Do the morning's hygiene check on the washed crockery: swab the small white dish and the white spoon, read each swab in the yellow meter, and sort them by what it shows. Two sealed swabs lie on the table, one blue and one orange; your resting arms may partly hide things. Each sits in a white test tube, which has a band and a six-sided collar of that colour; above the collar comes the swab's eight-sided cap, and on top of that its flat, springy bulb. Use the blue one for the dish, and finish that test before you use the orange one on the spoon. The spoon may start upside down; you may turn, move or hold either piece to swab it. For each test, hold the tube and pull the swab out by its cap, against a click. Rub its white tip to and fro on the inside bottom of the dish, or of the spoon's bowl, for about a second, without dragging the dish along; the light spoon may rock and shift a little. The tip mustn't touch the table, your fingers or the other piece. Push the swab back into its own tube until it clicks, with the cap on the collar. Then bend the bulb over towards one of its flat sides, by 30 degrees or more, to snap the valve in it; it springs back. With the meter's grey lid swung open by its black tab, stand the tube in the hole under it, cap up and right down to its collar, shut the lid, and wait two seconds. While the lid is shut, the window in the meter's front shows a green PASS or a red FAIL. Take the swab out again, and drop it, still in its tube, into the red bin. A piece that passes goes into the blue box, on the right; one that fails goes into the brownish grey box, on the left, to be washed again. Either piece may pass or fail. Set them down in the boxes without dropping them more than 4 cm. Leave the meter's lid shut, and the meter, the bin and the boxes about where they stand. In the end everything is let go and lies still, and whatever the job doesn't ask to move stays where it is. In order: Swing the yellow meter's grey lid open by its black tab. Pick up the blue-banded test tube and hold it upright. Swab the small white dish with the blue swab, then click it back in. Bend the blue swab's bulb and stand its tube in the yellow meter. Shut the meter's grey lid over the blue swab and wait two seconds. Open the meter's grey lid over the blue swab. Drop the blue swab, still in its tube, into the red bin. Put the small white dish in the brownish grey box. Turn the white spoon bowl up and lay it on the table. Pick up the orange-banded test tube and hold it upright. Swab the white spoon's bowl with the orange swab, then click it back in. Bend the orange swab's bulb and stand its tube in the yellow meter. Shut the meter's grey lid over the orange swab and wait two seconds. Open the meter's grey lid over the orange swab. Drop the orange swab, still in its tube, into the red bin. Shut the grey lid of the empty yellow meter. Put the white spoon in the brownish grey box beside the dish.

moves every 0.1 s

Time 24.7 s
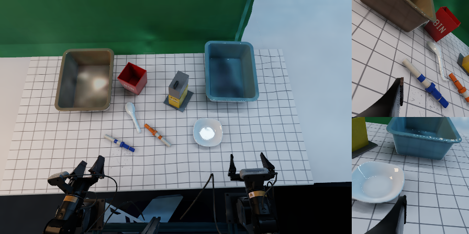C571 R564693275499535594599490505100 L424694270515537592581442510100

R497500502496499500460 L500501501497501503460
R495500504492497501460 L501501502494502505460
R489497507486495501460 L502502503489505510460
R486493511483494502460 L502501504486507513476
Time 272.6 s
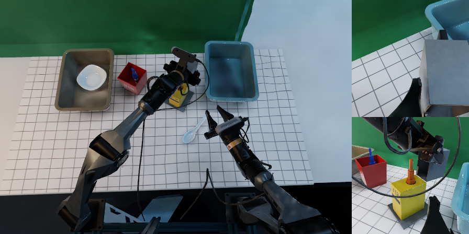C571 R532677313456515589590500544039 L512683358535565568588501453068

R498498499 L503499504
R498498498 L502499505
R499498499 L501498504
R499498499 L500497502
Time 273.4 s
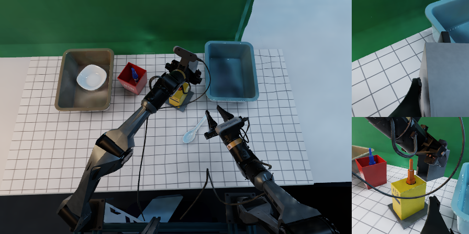C571 R532677313456514589590500544039 L514685360535565567588501453068

R498498499 L498494499
R498498498 L498494499
R499498499 L498494499
R499498499 L498494499
R498498499 L498494499
R498498499 L498494499
R498498499 L498494499
R499498499 L498494499
R499498499 L498493499
R498498499 L498494499
R499498499 L499494499
R499498499 L499494499
R498498499 L499494499
R499498499 L499494500
R499498499 L499494499
R499498499 L499494499
R499498499 L499494500
R499498499 L499494499
R499498499 L499494499
R499498499 L499494500
R499498499 L500494499
R499498499 L500494499
L499494500
L500494500
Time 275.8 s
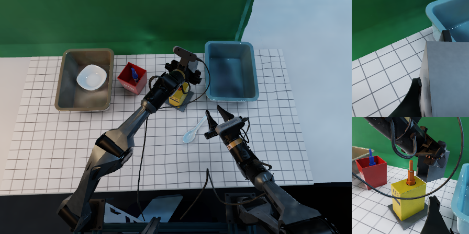C571 R532676313456514589590500544039 L513685360535565567588501453068

L500494500
L500494500
L500494500
L500494500
L500496499
L500498499
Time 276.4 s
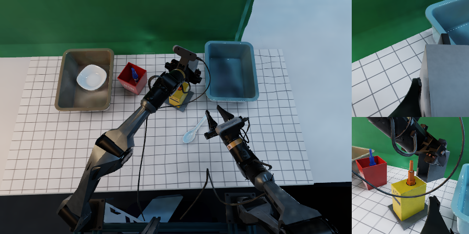C571 R532676313456514589590500544039 L513684360535565567588501453068

hold
L499498500500500500495
L497498501500500500495
L498498501500500500495
L498498500500500500495
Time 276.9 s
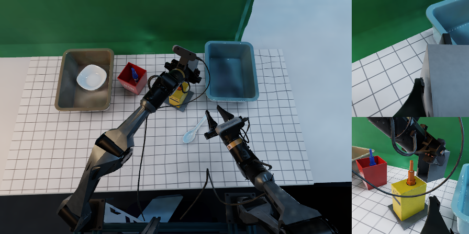C571 R532676313456514589590500544039 L513684360535565567588501453062

L499498500500500500495
L499498500500500500495
L499498500500500500495
L499498500500500500495
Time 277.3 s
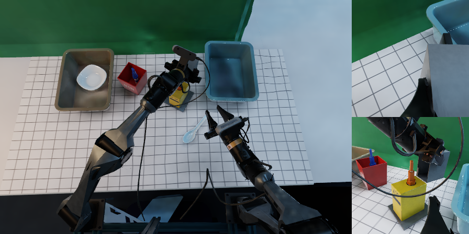C571 R532676313456514589590500544039 L513684360535565567588501453055

L498496497503500498495
L496495494505500497495
L494493489510500494495
L492491486514500492495
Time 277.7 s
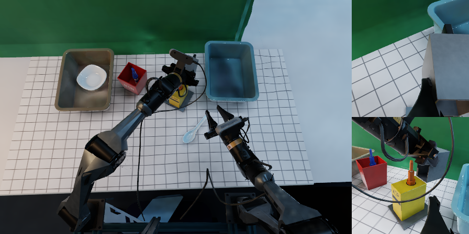C571 R532676313456514589590500544039 L510685358536561570589501454049

L490495481512500493495
L489500477507501496495
L489506474502501499495
L489511472499501501509
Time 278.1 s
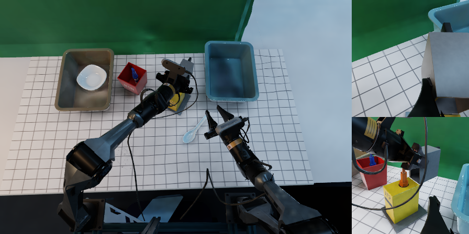C571 R532676313456514589590500544039 L505684351538553575589500454048

L490518473497501502500
L492524475496501503500
L495524482496501503500
L496528485495500504500
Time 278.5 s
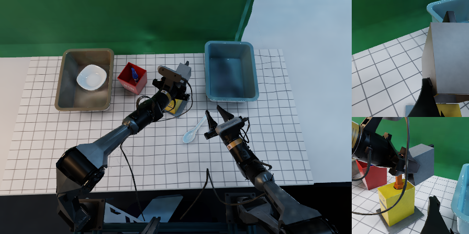C571 R532676313456514589590500544039 L503685346539554575589500454048

L497531486495500504500
L497533487495500504500
L497533488495500504500
L498533488495500504500
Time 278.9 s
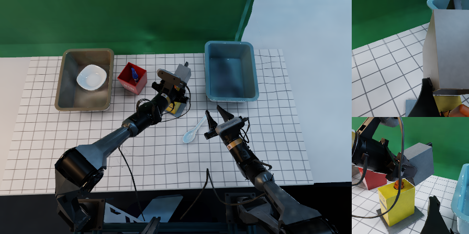C571 R532676313456514589590500544039 L502688344539554575589500454048

L498532489495500504500
L498533490495500504500
L498534491495500504500
L499534492495500504500
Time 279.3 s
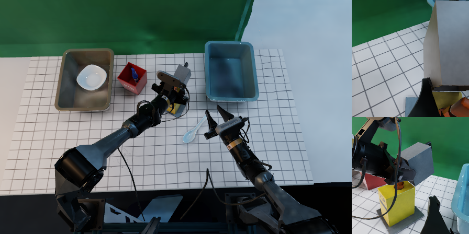C571 R532676313456514589590500544039 L502689343539554575589500454048

L499533492495500504500
L499533492495500504500
L499533492494500504500
L499533492494500504500
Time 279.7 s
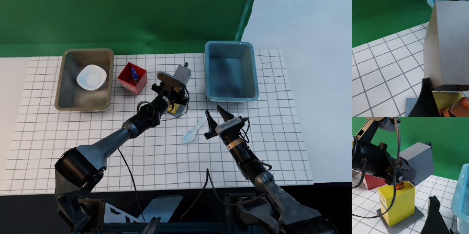C571 R532676313456514589590500544039 L502689343539553575589500454048

L499532492494501504500
L499532492494500504500
L499533492494501505500
L499533492494500504500
L497512490494500504528
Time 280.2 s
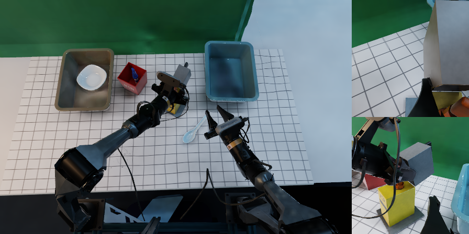C571 R532676313456514589590500544039 L502690343539554575589500454054

L494491489494500504528
L492490485494501505516
L492491482495501504500
L490504477493501504500
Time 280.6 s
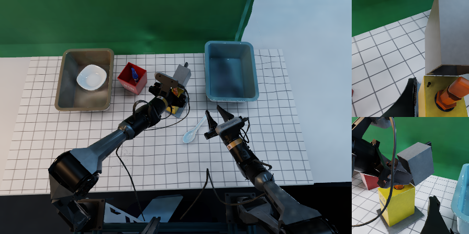C571 R532676313456514589590500544039 L498689338536561571589500454075

L488518472490501506500
L490519477491501506500
L495521485493501505500
L499521491495501503500
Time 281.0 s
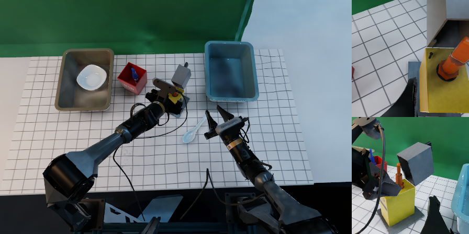C571 R532676313456514589590500544039 L495694333533569565589501454075

L500521493495501503500
L501521494496501503500
L502520497497500502500
L502519499
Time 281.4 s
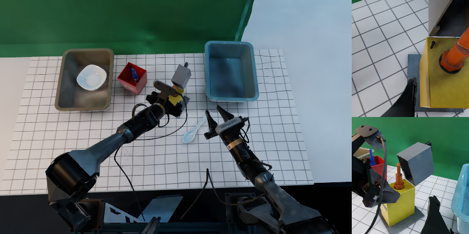C571 R532676313456514589590500544039 L495698332532571562589500454075

L503517500
L504515500
L505513501
L505513501
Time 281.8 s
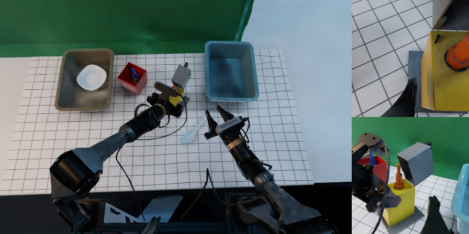C571 R532676313456514589590500544039 L495702332531572562589501455075

L505511500
L504508500
L503505499
L503505499
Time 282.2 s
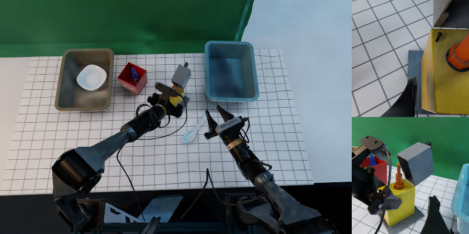C571 R532676313456514589590500544039 L495703333531572562589501455075

L503505499
L503505499
L503505499
L503505499
L503505499
L503504499
L502504499
L502502499
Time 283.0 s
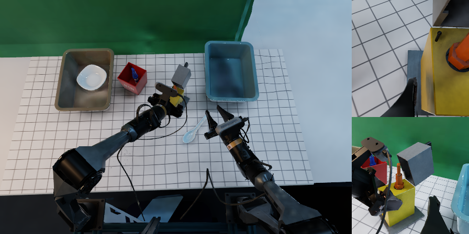C571 R532676313456514589590500544039 L496704333531572562589501454075

L502502499
L501502499
L501501499
L501501499
L501502499
L501501499
L501501499
L501501499
L501501499
L501501499
L501501499
L501501499
L501501499
hold
L501501499500501501494
L501501499500501501494
L501501499500501500488
L501500499500500500488
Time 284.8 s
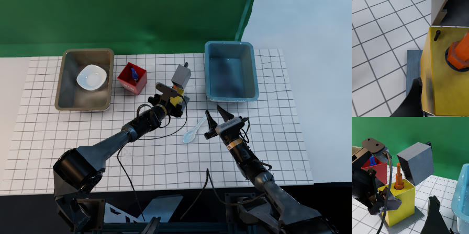C571 R532676313456514589590500544039 L496704333531572562589501454064

L500500499500500500488
L500500499499500500488
L500500500499500500488
L500500500500500500488
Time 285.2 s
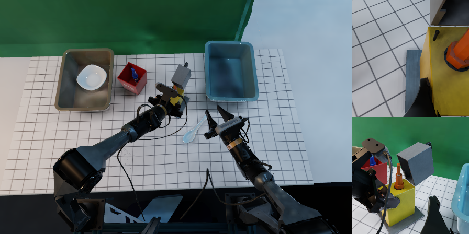C571 R532676313456514589590500544039 L496704332532572562588501453052

L500500500500500500494
L500500500500500500494
L500500500500500500494
L500500500500500500504
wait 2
L502499503
L504499507
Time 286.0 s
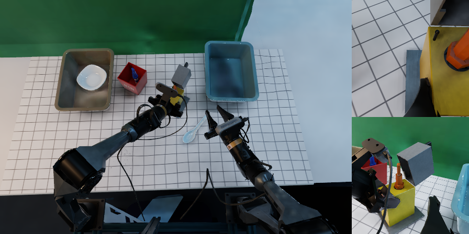C571 R532676313456514589590500544039 L496704333532572561588501453052

L507498511
L508498514
L507498514
L505497512
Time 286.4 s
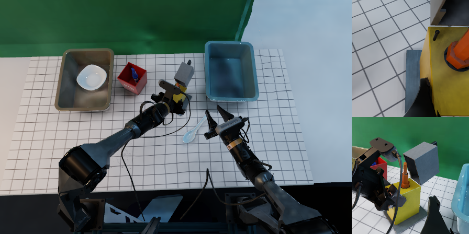C571 R532676313456514589590500544039 L499704335532572561588501453052

L503497509
L503497509
L503497510
L503496511
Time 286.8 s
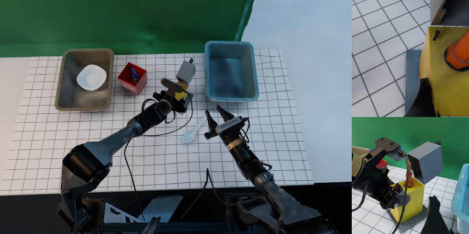C571 R532676313456514589590500544039 L501704337532572561588501452052

L502497510
L500497508
L499497506
L498497505
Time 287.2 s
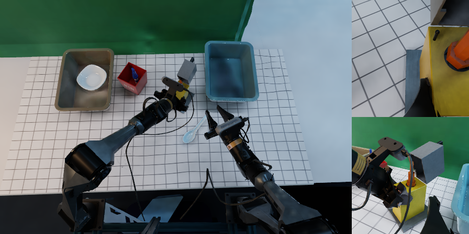C571 R532676313456514589590500544039 L502704338532573561588501452052

L498497504
L498497505
L498497505
L498497505
L498497505
L498497505
L498497504
L497497503
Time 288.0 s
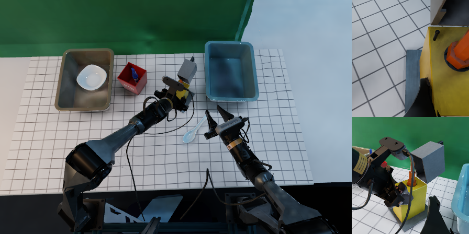C571 R532676313456514589590500544039 L502704339532573561588501452052

L497497502
L497497502
L497498502
L497498502
L497497502
L497497502
L497497502
L497498502
L497497502
L498497502
L497498502
L497498502
L498498502
L497498502
L497497502500499500516
L498498502500499500516
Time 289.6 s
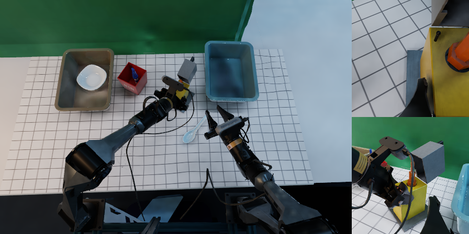C571 R532676313456514589590500544039 L501704340532572561588501452062

L498498501500499500510
hold
L500500498
L500500498
L500491497
L500482496
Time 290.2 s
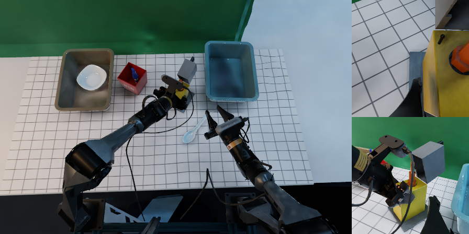C571 R532676313456514589590500544039 L501703340531573561588502453067

L500464494
L501449493501500498500
L507446503502500497500
L513451513503500497500
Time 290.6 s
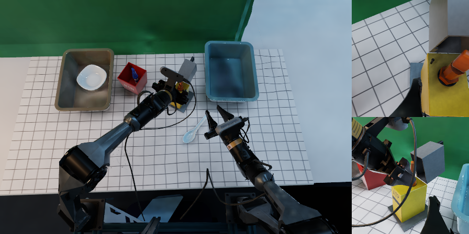C571 R532676313456514589590500544039 L502688342532571563588501453067

L515467518
L514484517
L512497514499500500500
L509500512
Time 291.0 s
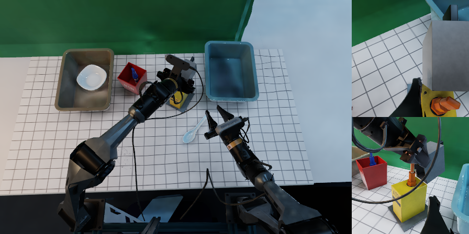C571 R532676313456514589590500544039 L507681348534569565588501453067

L506500508
L505500506
L505501505
L505502505
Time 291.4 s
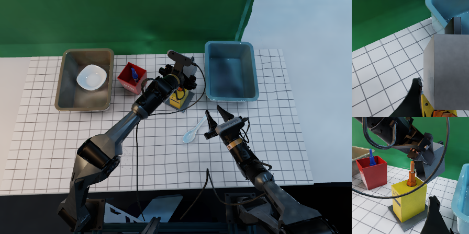C571 R532676313456514589590500544039 L508681352534568565588501453067

L505503504
L505503504
L506503505
L504503503
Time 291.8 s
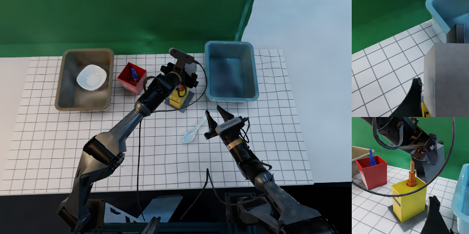C571 R532676313456514589590500544039 L509681354534569565588501453067

L503502500
L502501498
L502500497
L502501497
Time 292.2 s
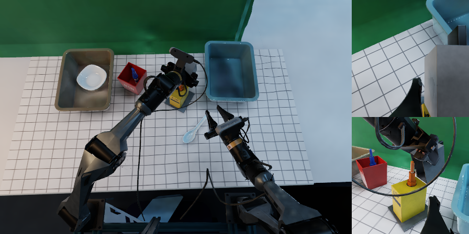C571 R532676313456514589590500544039 L510682355533569564588501453067

L502501497
L502501497
L502501497
L501501497
L502501497
L501501497
L501501497
L501501497
L501501497
L501501497
L501501497
L501501497
L501500498
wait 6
L500499500501500500495
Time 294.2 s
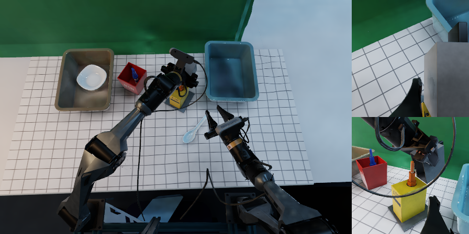C571 R532676313456514589590500544039 L509682354533569564588501453066

L500499500501500500495
L500499500501500500495
L500499501501500500495
L500499501501500499495
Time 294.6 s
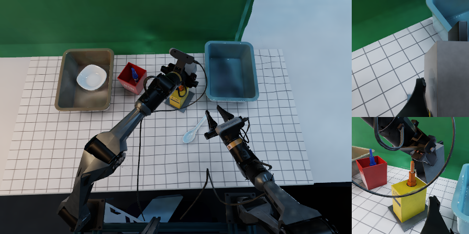C571 R532676313456514589590500544039 L509682354533570564588501453059

L501499501501500499495
L501499501501500499495
L501498502501500499495
L501498502501500499495
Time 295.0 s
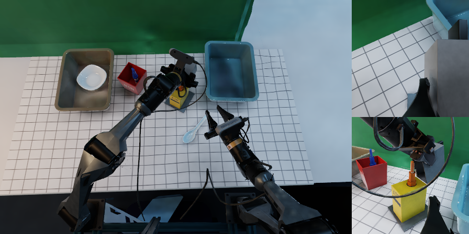C571 R532676313456514589590500544039 L509682354533570563588501453053

L502498502501500499495
L502498502501500500495
L501498502501500500495
L501498502501500500495
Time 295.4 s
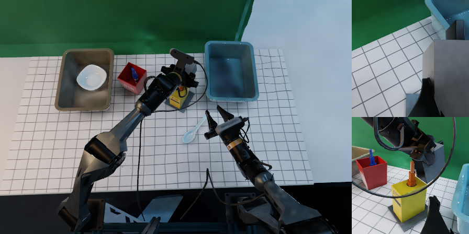C571 R532676313456514589590500544039 L510682354533570563588501453048

L501499502501500500495
L501499502501500500495
L501499502501500500509
L501498502
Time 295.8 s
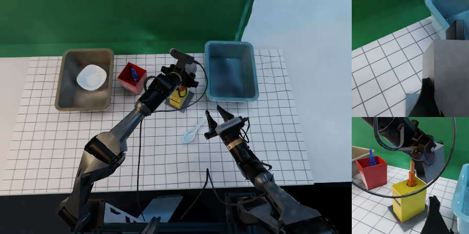C571 R532676313456514589590500544039 L510682354533570563588501453048

L500499502
L500499502
L501499502
L501499502
L500499499505500498500
L499500497508500496500
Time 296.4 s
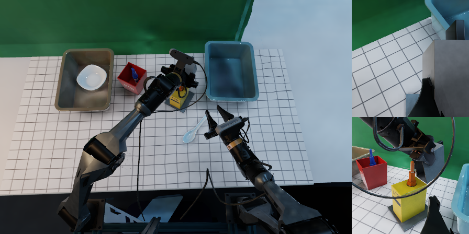C571 R532676313456514589590500544039 L509682353534568565588501453048

L495502492512500493500
L492503487515499491500
L489508481511500494500
L488513477506500497500
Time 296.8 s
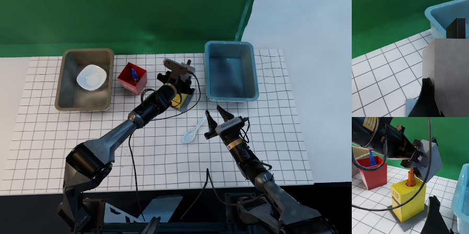C571 R532676313456514589590500544039 L507683349538556574589500454048

L487519477501501500500
L488525478497500502500
L492521485497500502500
L494524487497500503500
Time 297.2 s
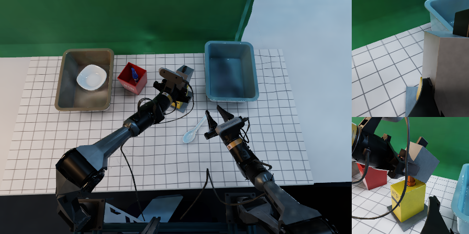C571 R532676313456514589590500544039 L503686343538555574589500454048

L494527488497500503500
L494528489496500503500
L495526491496501503500
L496525492497501503500
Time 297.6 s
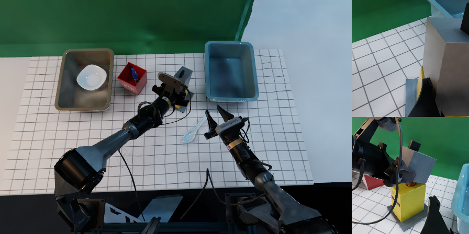C571 R532676313456514589590500544039 L502689341538556574589500454048

L497524493497501502500
L498524494497500502500
L498523495497500502500
L498524495497500502500
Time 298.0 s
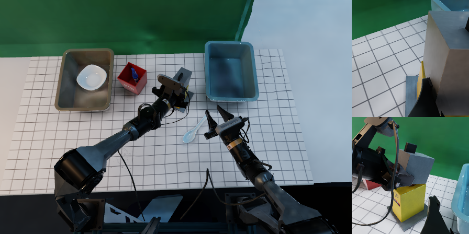C571 R532676313456514589590500544039 L502691340538556574589500454048

L498527494497501503500
L498527494497500503500
L498525495496500503500
L498521496497501503500
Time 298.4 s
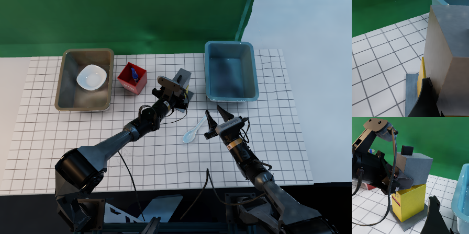C571 R532676313456514589590500544039 L502693340538556574589500454048

L499520496497501503500
L499519496497501503500
L499519496497501503500
L498519496497501503500
L498519496497501503500
L499519496497501503500
L499519496497501503500
L499519496497501503500
L498519496497501503500
L499519496497501502500
L499519496497501502500
